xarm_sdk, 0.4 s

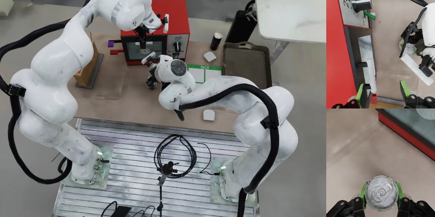R 417 100 93, 32 38 -87, 77 -64 0, 53. L 498 147 294, 9 1 -100, -98 -17 -9, 64. Camera -209 -9 1170, 39 3 -92, 11 -99 2
right.set_servo_cartesian([416.7, 99.9, 93.1, -179.9, -29.7, 50.0])
right.set_gripper_position(523)
left.set_servo_cartesian([497.6, 146.7, 294.2, -174.7, -0.1, -80.0])
left.set_gripper_position(638)

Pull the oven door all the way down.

right.set_servo_cartesian([414.5, 82.8, 113.5, -179.9, -29.7, 50.0])
right.set_gripper_position(120)
left.set_servo_cartesian([497.5, 146.7, 294.3, -174.7, 0.0, -80.1])
